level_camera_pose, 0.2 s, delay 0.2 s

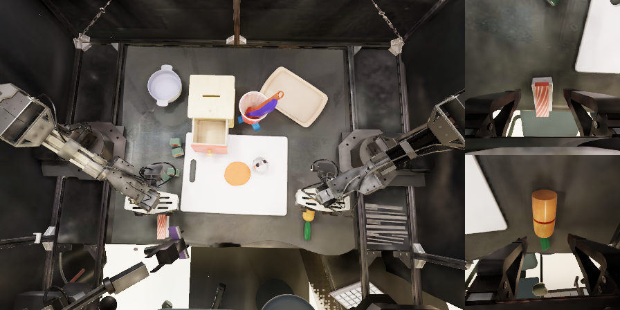R 252 954 11, -3 97 -22, 99 0 -13, 57. L -239 957 5, 1 98 -19, 100 -1 1, 58. Camera 1019, -1 98 20, 100 1 0
R563738253497597478599500487057 L440739251501598481600499501058

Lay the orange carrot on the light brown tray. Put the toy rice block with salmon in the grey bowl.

R563739253498598478599499487058 L439742248500598481600501503058
